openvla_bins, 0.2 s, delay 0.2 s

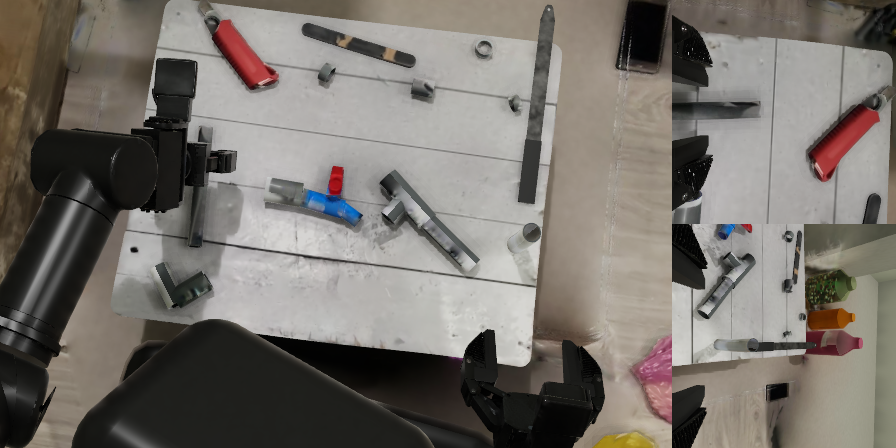R 230 127 1105, 10 -70 71, 99 14 0, 82. L -195 -95 1289, 3 -13 99, 100 9 -2, 45. Camera 1330, 0 -16 -99

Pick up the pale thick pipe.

128 128 128 128 128 128 255 127 127 132 124 128 126 137
